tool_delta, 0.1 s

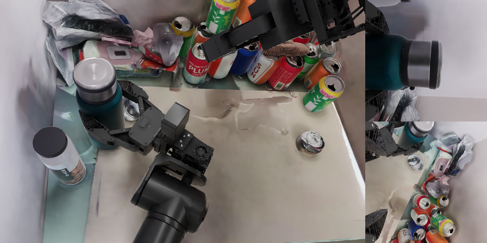R 128 356 308, -22 90 38, 87 1 49, 92. L -111 546 308, -85 1 53, 53 1 85, 80. Camera 706, 12 89 43, 99 -14 0

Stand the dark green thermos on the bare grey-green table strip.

R500500500 L527499508501501497459
